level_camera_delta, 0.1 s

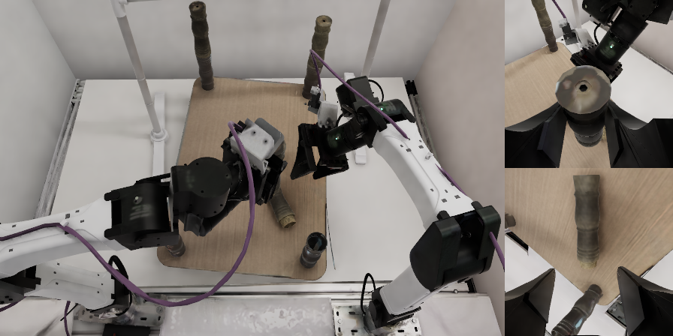R 128 736 412, -59 80 13, 79 53 31, 67. L 41 544 332, 64 15 75, 76 2 -65, 37. Camera 961, 1 87 50, 100 -1 0

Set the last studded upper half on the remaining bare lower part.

R458545510475483489499 L500500500500500500463
